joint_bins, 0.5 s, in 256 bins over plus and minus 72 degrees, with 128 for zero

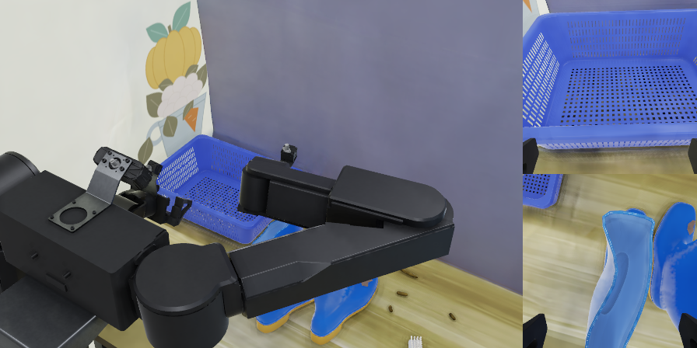R joints -94 35 88 -136 -110 -86 49, 371 -116 290, 43 13 -89, 26 -97 -2, 88. L joints -1 -6 2 113 5 0 -43, 446 241 127, 93 2 -37, 1 -100 -2, 99. Camera -463 -652 1128, 66 46 -60, 57 -82 0

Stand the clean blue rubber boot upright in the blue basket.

136 125 132 134 133 127 121 129 128 128 128 128 128 128 128 253
